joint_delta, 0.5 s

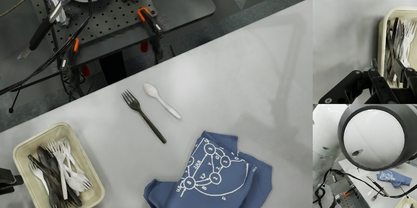R joints -44 44 -2 -99 23 118 -68, 431 -344 79, -5 49 -87, -12 86 49, 32. Camera 628 -82 808, -31 14 -94, 41 91 0

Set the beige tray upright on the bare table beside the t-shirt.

R525538505508504534521501
